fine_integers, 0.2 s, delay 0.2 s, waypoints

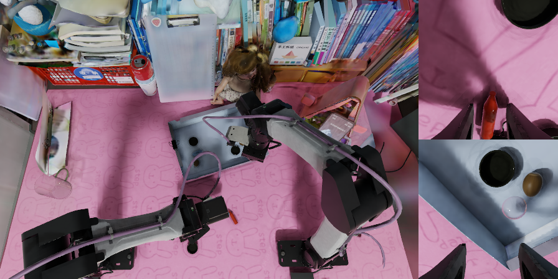R 304 -158 65, -3 -1 -100, 93 -37 -2, 44. L 90 44 17, 1 0 -100, -80 -60 -1, 26. Camera 48 -6 822, 37 -1 -93, -2 -100 0
30366,-15768,6542,-25917,-17643,546,4375,8990,4370,1700,-28040,14076,-81,2577

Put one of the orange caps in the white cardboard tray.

23518,-17369,7296,-23120,-21328,35,4488,8917,4535,1395,-28086,14000,50,2154
